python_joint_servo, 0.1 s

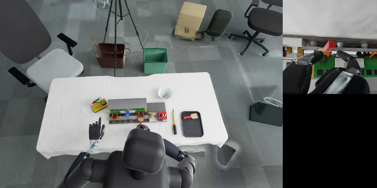R joints -32 -28 52 -108 127 -31 21, 312 1 55, 81 20 -56, -24 97 -1, 28, tips 17 16 127, 21 74 147, 6 39 86, -11 34 83, -29 33 81. L joints 15 28 -16 -129 -79 33 -3, 296 264 161, 83 13 -55, 52 20 83, 53, tips -36 -2 127, -36 79 145, -11 34 85, 6 36 82, 22 39 80. Camera -10 -12 1197, 46 2 -89, 7 -100 2
right.servo_j([-0.556, -0.485, 0.916, -1.879, 2.211, -0.549, 0.365])
right.gripper.move(0.028)
right.move_thumb(0.017, 0.016, 0.127)
right.move_index(0.021, 0.074, 0.147)
right.move_middle(0.006, 0.039, 0.086)
right.move_ring(-0.011, 0.034, 0.083)
right.move_little(-0.029, 0.033, 0.081)
left.servo_j([0.265, 0.495, -0.277, -2.260, -1.383, 0.573, -0.045])
left.gripper.move(0.053)
left.move_thumb(-0.036, -0.002, 0.127)
left.move_index(-0.036, 0.079, 0.145)
left.move_middle(-0.011, 0.034, 0.085)
left.move_ring(0.006, 0.036, 0.082)
left.move_little(0.022, 0.039, 0.080)

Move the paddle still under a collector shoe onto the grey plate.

right.servo_j([-0.560, -0.483, 0.925, -1.838, 2.227, -0.520, 0.336])
right.gripper.move(0.037)
left.gripper.move(0.060)
left.move_thumb(-0.036, -0.001, 0.128)
